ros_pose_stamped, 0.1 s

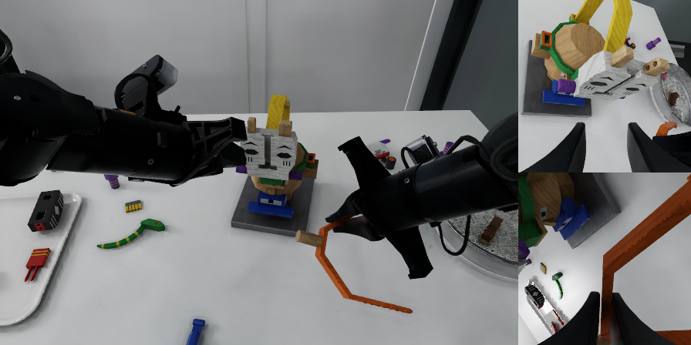R 300 -122 134, 39 50 -77, -65 -44 -62, 6. L 336 22 206, 55 -59 -58, -27 -79 55, 30. Camera -2 -21 470, 76 1 -65, 0 -100 -1
right_pose: {position: {x: 0.2997, y: -0.1225, z: 0.1343}, orientation: {x: -0.846, y: 0.410, z: -0.072, w: 0.332}}
right_gripper: {position: 0.0058}
left_pose: {position: {x: 0.3356, y: 0.0216, z: 0.2056}, orientation: {x: 0.889, y: -0.034, z: 0.323, w: 0.322}}
left_gripper: {position: 0.0298}

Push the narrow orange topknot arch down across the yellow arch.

right_pose: {position: {x: 0.3246, y: -0.1127, z: 0.1538}, orientation: {x: -0.805, y: 0.446, z: -0.100, w: 0.377}}
right_gripper: {position: 0.0000}
left_pose: {position: {x: 0.3074, y: 0.0009, z: 0.1963}, orientation: {x: 0.877, y: 0.029, z: 0.333, w: 0.347}}
left_gripper: {position: 0.0293}
